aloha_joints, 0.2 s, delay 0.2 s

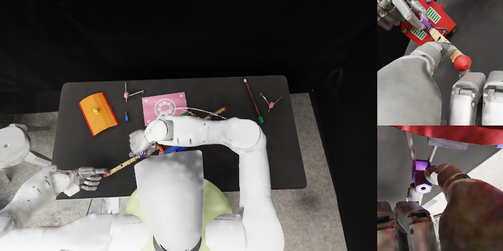R joints 92 -4 -23 81 -116 1 26, 322 163 116, -4 9 -99, -3 -100 -9, 16, tips -39 -80 197, -36 -102 195, -20 -74 103, 1 -77 96, 20 -84 87. L joints 55 -90 -9 96 4 37 -23, 247 301 97, -3 -100 -2, -2 2 -100, 13, tips -41 82 195, -40 103 195, -20 74 102, 0 76 96, 18 82 86. Camera 58 -20 1217, 33 -2 -94, -3 -100 1
[0.960, -1.576, -0.161, 1.672, 0.067, 0.648, -0.399, 0.13, -0.041, 0.082, 0.195, -0.040, 0.103, 0.195, -0.020, 0.074, 0.102, 0.000, 0.076, 0.096, 0.018, 0.082, 0.086, 1.610, -0.066, -0.408, 1.408, -2.018, 0.026, 0.458, 0.17, -0.039, -0.080, 0.197, -0.036, -0.102, 0.195, -0.020, -0.074, 0.103, 0.001, -0.077, 0.096, 0.020, -0.084, 0.087]

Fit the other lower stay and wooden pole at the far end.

[0.963, -1.567, -0.158, 1.681, 0.073, 0.631, -0.405, 0.00, -0.041, 0.082, 0.195, -0.040, 0.103, 0.195, -0.020, 0.074, 0.102, 0.000, 0.076, 0.096, 0.018, 0.082, 0.086, 1.610, -0.066, -0.408, 1.408, -2.017, 0.027, 0.458, 0.00, -0.039, -0.080, 0.197, -0.036, -0.103, 0.195, -0.020, -0.074, 0.103, 0.001, -0.077, 0.096, 0.020, -0.084, 0.087]
